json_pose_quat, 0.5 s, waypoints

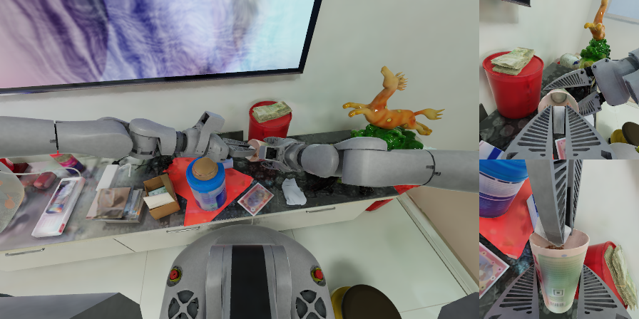R 519 -75 159, 67 30 -67, 73 -12 67, 79. L 488 -13 208, 34 -80 -50, -86 -48 19, 21. Base. Head 0 51. Camera 41 25 705, 63 0 -78, 0 -100 0
{"right": {"position": [0.519, -0.075, 0.159], "rotation": [0.145, 0.647, 0.647, 0.377], "gripper": 0.079}, "left": {"position": [0.488, -0.013, 0.208], "rotation": [0.320, 0.769, -0.398, 0.384], "gripper": 0.021}, "base": [0.000, 0.000, 0.000], "head": [0.000, 0.898]}

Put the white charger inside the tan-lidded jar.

{"right": {"rotation": [0.144, 0.647, 0.647, 0.377], "gripper": 0.038}, "left": {"position": [0.492, -0.029, 0.199], "rotation": [0.321, 0.769, -0.399, 0.383], "gripper": 0.000}, "head": [0.000, 0.896]}
